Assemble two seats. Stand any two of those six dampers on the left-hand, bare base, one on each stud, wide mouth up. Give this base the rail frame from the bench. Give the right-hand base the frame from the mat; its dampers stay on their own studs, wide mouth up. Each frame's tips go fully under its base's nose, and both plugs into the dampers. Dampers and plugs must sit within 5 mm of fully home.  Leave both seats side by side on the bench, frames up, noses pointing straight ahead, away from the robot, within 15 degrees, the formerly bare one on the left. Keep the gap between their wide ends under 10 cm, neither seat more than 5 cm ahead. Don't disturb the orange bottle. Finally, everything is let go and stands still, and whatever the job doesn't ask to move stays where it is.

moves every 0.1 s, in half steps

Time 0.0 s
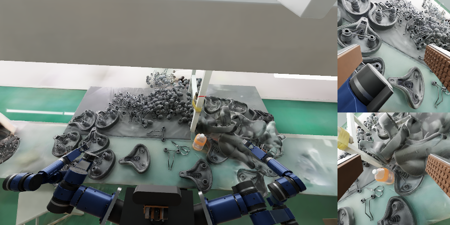C552 R625696346501564577582544463075 L374711345504565576587460529075

R491516497490498499500 L498502501498496497500
R481532493479496501500 L494508499493490493500
R467564479459496503500 L499518496484482482500
R450588468443496504500 L507524496478476474500
R446598461437496503500 L518534491470468469500
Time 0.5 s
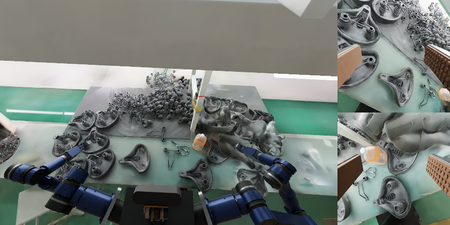C552 R615712341497586551581532452075 L376713347506571570572448547075

R444602455435496502500 L534536490467464464500
R442602455437496503500 L537544495463460469493
R443602456440496503500 L539546501463456472493
R443602456445498503500 L542558509462454479493
R443602456446498502500 L545566518463452484500
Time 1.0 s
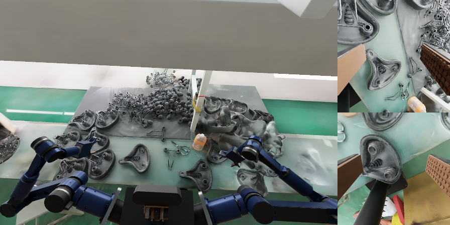C552 R600736331493600504582508443075 L387721349506585552529449581068

R443602453447498503500 L554582520464450485500
R442600452451500506500 L561590524465446487500
R442600452452502507500 L567594523464444485493
R442600455454502506500 L571594521465442482493
R449588459461502506500 L566588521467438483493
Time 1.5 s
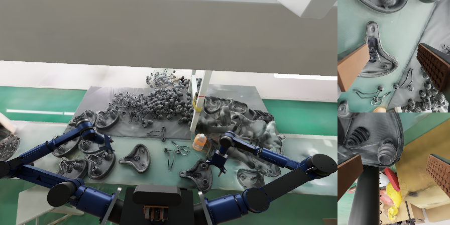C552 R584763319487591460581487443075 L405743358503597525471477593061

R453578461469502508500 L564586521467436486500
R468554473480502506500 L564586525469436485500
R482530483488500503500 L564586525470436486500
R491514494494500502500 L561582520472444490494
R497504499 L559578517476450492494
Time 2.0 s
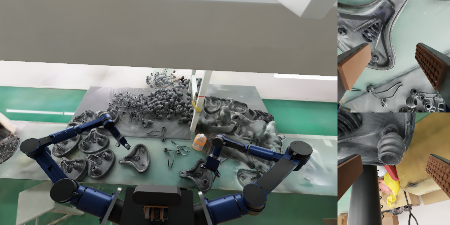C552 R577776313483582445582480446075 L424766368510599501418508556055

L540556507483466497500
L523536499490482499500
L508518497493490500500
L500508493
L498504494
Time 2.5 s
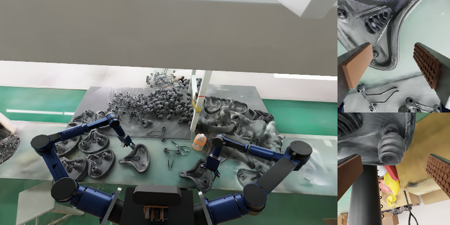C552 R577776313483582445582481446075 L429772370513599497411513544053

L498504494
L498504494
L498504494
L499502496
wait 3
R496506501496500491495 L500512500
R492510498494500480495 L499522503
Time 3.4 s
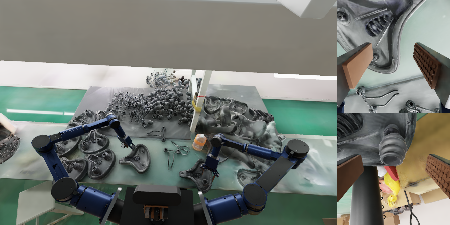C552 R576777313486581443580475445073 L429774369512599495411513544053

R487524487495500482494 L499542503500502500493
R486536478495500484500 L499560503500504500493
R493542471496498491500 L503564498500502500494
R495544467 L506564494
R498534471500500500493 L506548494
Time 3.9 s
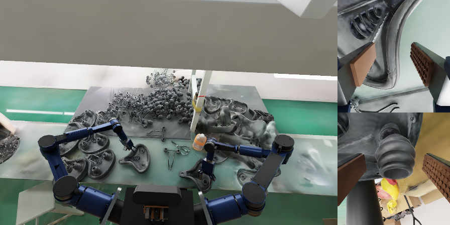C552 R574786308494581442578467446069 L430788370512599496412513545046

R499524479500500500493 L504530495
R501512490500500500460 L501518497500500500495
R501502497498500501460 L501510497500500500495
R500500500500500500460 L502504499500500500460
R500500500500500500460 L500502500500500500460
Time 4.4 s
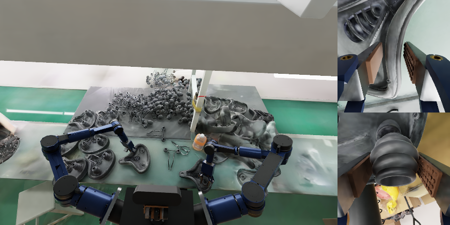C552 R574789305494581442578467446050 L430792369512599495412513545028

R502500499500500500460 L500500500500500500473
R500500500500500500460 L500500500500500500483
L500500500500500500483
L500500500500500500483
R498500501503500508490
R497498502504500517490
R498496501503500519490 L500496500
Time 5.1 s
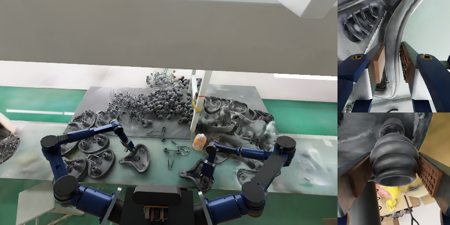C552 R573789306488581443581475447050 L430793369512599496412513546018

R498496501504500521490 L500490500
R501502502503502512490 L500482500
R504506499 L503474501500502500490
R503508498 L521482499500524500490
R502508499 L537494498500544500490
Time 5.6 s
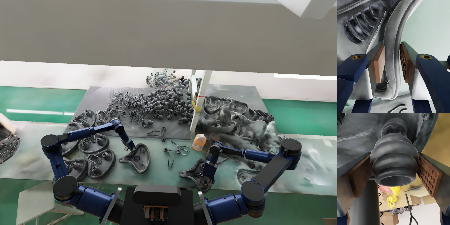C552 R573789305481581444582482445050 L433789369511599494419513557018

R502508499 L545498492500550500490
R502510499 L548498490500554500490
R500506500 L551500486500554500490
L548500483500554500490
L548500478500556500490
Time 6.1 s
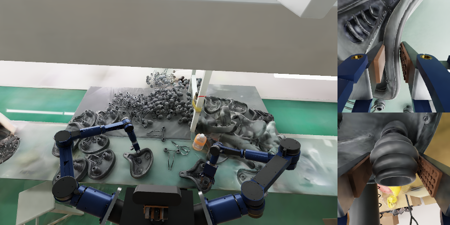C552 R573791305481581444582482445050 L444789366507599490454512588018

L548500478500554500490
L547500474500554500490
L546500472500554500490
L541500468500554500490
L540500467500554500490
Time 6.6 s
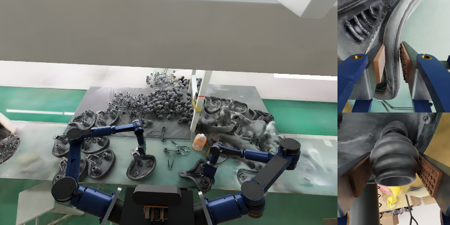C552 R573791305481581444582482446050 L457789358500599488510512599018

L539500465500554500490
L537500462500554500490
L531500463500552500490
L526498466500548500490
L519504474500536500490
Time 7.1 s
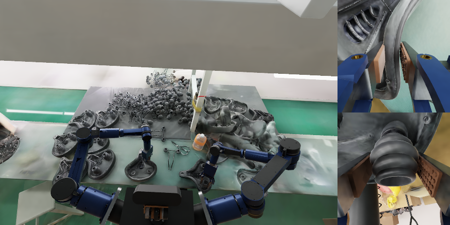C552 R573791305481581444582482446050 L465789349494599490555512583018

L515510479500526500490
L507516488500512500490
L501520497
L500516500
L500510500
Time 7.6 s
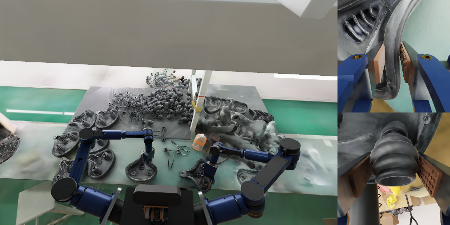C552 R573791305481581444582482446050 L467792347494599490561512578018

L500504500
L500500500
hold
hold
R500500500500500500514 L500500500500500500519
R500500500500500500510 L500500500500500500519
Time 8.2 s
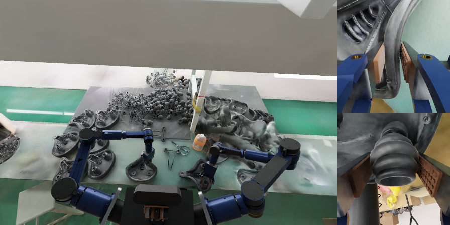C552 R573791305481581444582482446053 L467793347493599490561512578025

R500500500500500500508 L500500500500500500517
L500500500500500500505
hold
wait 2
R502492503 L500492500
R503484508 L501482502
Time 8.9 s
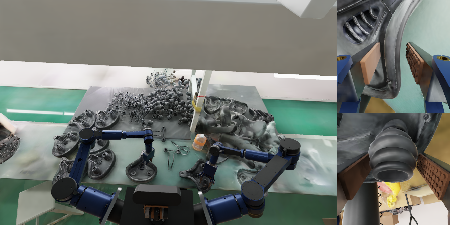C552 R573791305481581444582482446058 L466792347493599490561512578035

R505468518 L503462505
R506456524 L505446508
R488460544510498501500 L504454536506496498500
R468466561516496499500 L499466560509492496500
R444474579523496499500 L494488597516484495509
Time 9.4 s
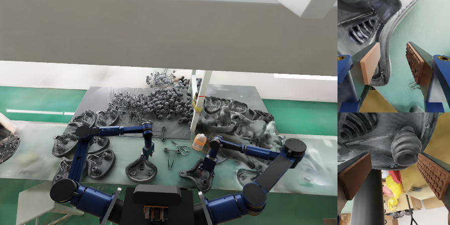C552 R569780317482585451583486446058 L467781357495600495558507581036

R424484595532494498500 L492506627523478492509
R423488598534492497500 L488510632523476492512
R426488599532494498500 L487510630522476490508
R434490603532494498500 L487510630522476490511
R439494604532492498500 L485510631522476493508
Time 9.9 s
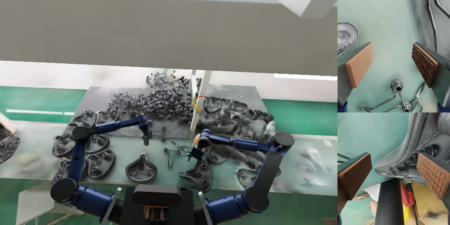C552 R551778345486597479586501448058 L464783393503598517538483591051

R444498608532494498505 L487510633522476493511
R451500611531494496505 L489510629523478492508
R457502614531494496507 L487510630523478492511
R460506614532494498505 L488512632523476492508
R468510616532494498507 L489512615519480492509
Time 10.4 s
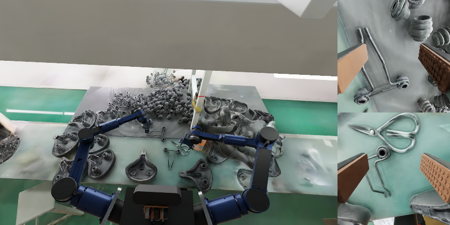C552 R538778378489599510589515456065 L461786430504592539515461591065

R472510618531494496505 L491510599517482494506
R478514617531494496506 L494506568512488497506
R483516616532494498500 L498504537506494498500
R493520617531494496500 L499502517
R500522617531494496500
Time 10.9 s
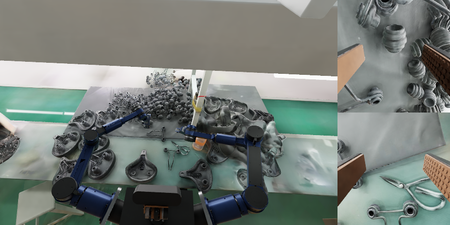C552 R534781412490591540591525467070 L460787443503588547507453588070

R506526615532496498500
R513530616529496498500
R515528603527496497500
R513524589525496498500
R508518559516496499500
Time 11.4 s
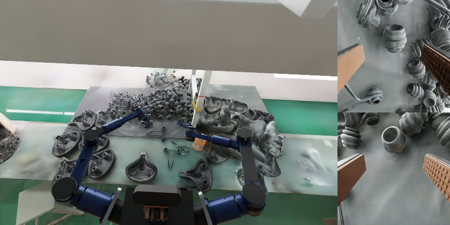C552 R537787441489578562593530479070 L460787443503588547507453588070

R506512532509498499500
R503506515
R501500504
hold
hold
L501508504
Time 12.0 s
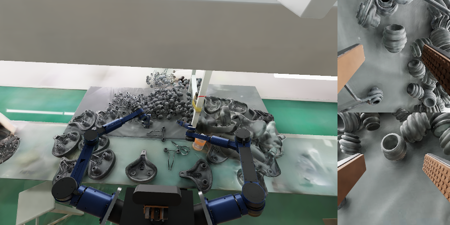C552 R537788444489576564593531481070 L460787443503588547507453588070

L499514510501496502500
L500530519501494502495
L502542525501494502495
L501546523
L503546522
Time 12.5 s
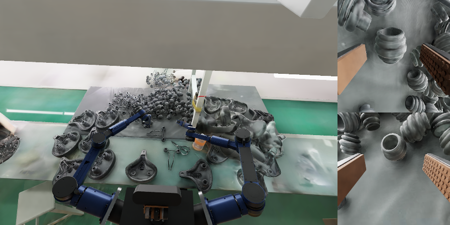C552 R537788444489576564593531481070 L459796450500588548504452588067

L501536516499498503494
L501526509498498501494
L501514504500500500460
L500504500500500500460
L500500500500500500460
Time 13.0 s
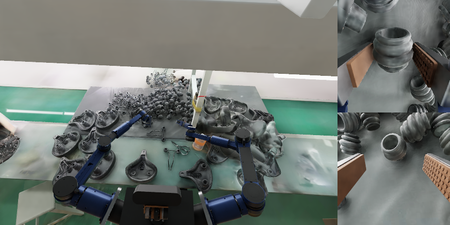C552 R537788444489576564593531481070 L459801452499588548503452588049

L500500500500500500460
L500500500500500500460
hold
L500488500
L501478497
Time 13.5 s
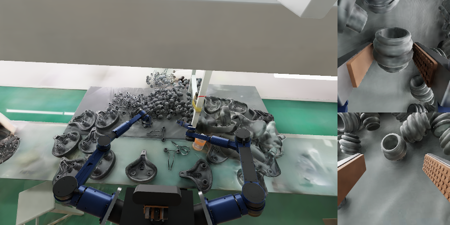C552 R537788444489576564593531481070 L459800451499588548503453588049

L499454491
L498434487499500503490
L491424461497502514490
L484420432495502525490
L482420418494502530490
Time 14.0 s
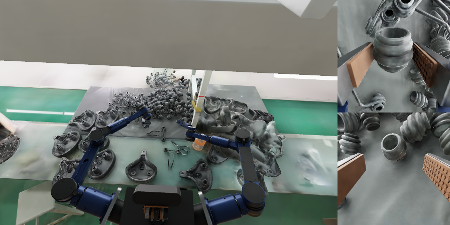C552 R537788444489576564593531481070 L456782439487589544509457590049

L480420410492502532490
L483426404490502533490
L483434404490502533490
L484446398492502532490
L480456393492502532490
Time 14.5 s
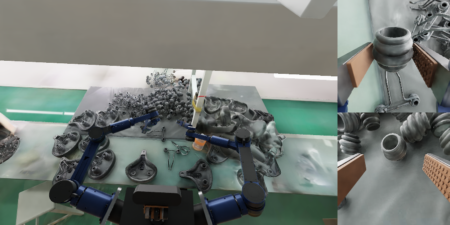C552 R537788444489576564593531481070 L450765411459584535521471593049

L480468389490504533490
L479476387491502534490
L479486384491502534490
L480496382490504533490
L478508383490502533490
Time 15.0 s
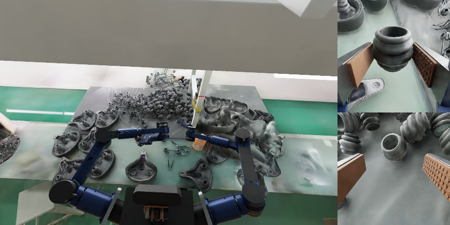C552 R537788444489576564593531481070 L443760379434569529529488595049

L478516386489502534490
L482530388489502534490
L481540391490502533490
L481554391487502532490
L479564392487502532490
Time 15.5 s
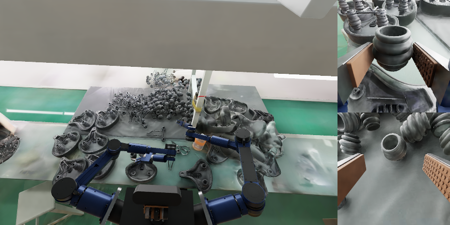C552 R537788444489576564593531481070 L437770349415547524531508595049

L482560402491502530490
L485554414491502527490
L491536442492502517490
L495524463497500509490
L497510485
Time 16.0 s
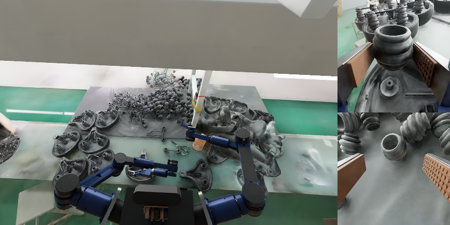C552 R537788444489576564593531481070 L434780333408533523530518594049

L501502494
hold
hold
hold
R500506507498500497500 L503506498500500500506
R500510514 L508512495
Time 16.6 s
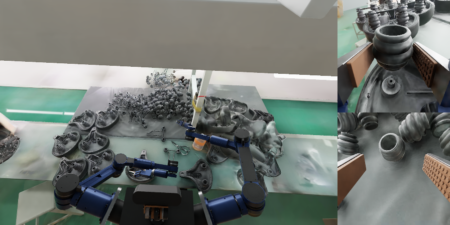C552 R538789445490577564593529480070 L434781332408532523529518594049

R496520527497500495495 L515518490502500499500
R498532537496500493495 L517524486504500499500
R494536535 L510522489
R492540532 L503518493
R494532520499500498495 L501514497
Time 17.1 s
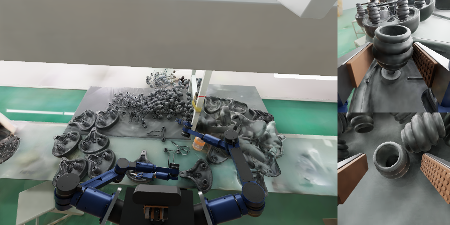C552 R537797454492578562594526479065 L437786330408532523529516594049

R495522510499500498495 L501510497
R495510508500500500495 L501508497
R498506504 L501508497
R498504501500500500495 L501510497
R499502498500500500495 L501510497
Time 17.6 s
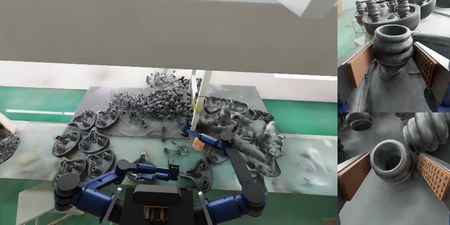C552 R536800455493578562594525479058 L437789330408532523529516594049

R500500500500500500492 L499508498
R500500500500500500492 L499508498
R500500500500500500492 L501504497
R500500500500500500492
R500500500500500500492
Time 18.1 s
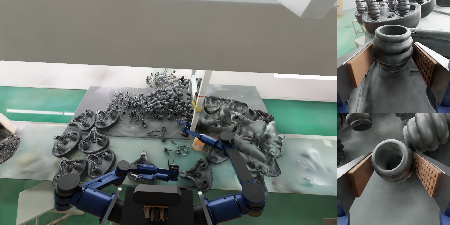C552 R536800455493578562594525479049 L437790329408532523529516594049

R500500500500500500495
R500500500500500500495
R500500500500500500506
R501488497500500500490 L500500500500500500514
R499476496 L500500500500500500511
